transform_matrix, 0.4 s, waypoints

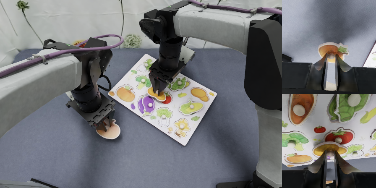R 318 -29 40, -7 -5 -100, -71 -70 9, 13. L 199 140 59, 0 0 -100, 70 -71 0, 13. Camera -8 72 584, 50 -7 -86, -7 -100 4
right matrix: 0.702 -0.708 -0.074 0.318 -0.712 -0.700 -0.052 -0.029 -0.015 0.089 -0.996 0.040; gripper: 0.013
left matrix: 0.711 0.703 0.001 0.199 0.703 -0.711 0.002 0.140 0.003 -0.001 -1.000 0.059; gripper: 0.013

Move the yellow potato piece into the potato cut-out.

right matrix: 0.686 -0.727 -0.015 0.320 -0.727 -0.686 -0.031 -0.139 0.013 0.032 -0.999 0.064; gripper: 0.000
left matrix: 0.712 0.702 0.002 0.199 0.702 -0.712 0.003 0.139 0.003 -0.001 -1.000 0.060; gripper: 0.000
